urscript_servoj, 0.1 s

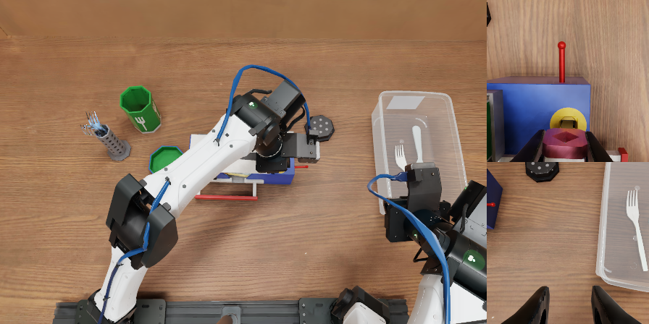R joints -34 51 56 -66 -22 -34, 209 -318 213, 57 5 -82, 9 -100 0, 29. L joints -43 127 118 -67 13 48, 331 -113 118, -1 -31 -95, -100 5 -1, 26. Camera 53 -32 861, 35 1 -94, -1 -100 -1
servoj([-0.5940, 0.8899, 0.9789, -1.1578, -0.3776, -0.5903]) # right
rq_move(174) # right
servoj([-0.7506, 2.2250, 2.0610, -1.1640, 0.2275, 0.8386]) # left
rq_move(183) # left

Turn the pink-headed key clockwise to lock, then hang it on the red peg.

rq_move(173) # right
servoj([-0.7509, 2.1680, 2.0584, -1.1602, 0.2295, 0.8381]) # left
rq_move(201) # left
